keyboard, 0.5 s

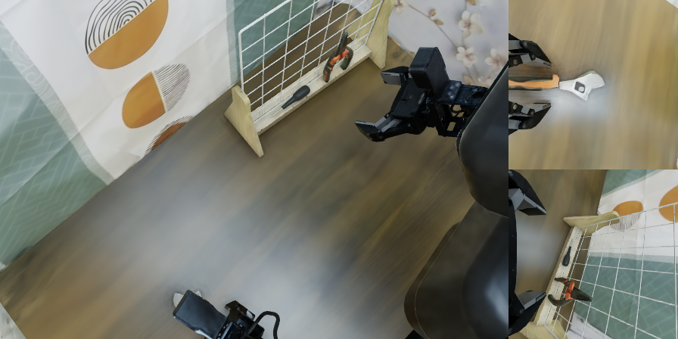R 204 781 396, -73 56 40, 48 0 88, 107. L -60 923 -2, -31 93 21, 55 0 83, 59. Camera 944, 0 95 32, 100 0 0

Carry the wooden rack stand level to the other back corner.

R> d5 f1 w9 e2 x6 L> d1 r31 w3
